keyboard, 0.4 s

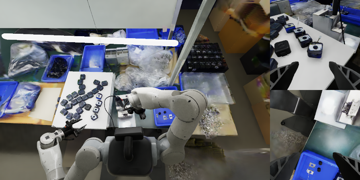R 38 931 267, 11 99 -12, -39 15 91, 61. L -425 1027 224, 62 53 58, 68 0 -73, 58. Camera 1197, -1 89 45, 100 1 0

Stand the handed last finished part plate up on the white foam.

esc
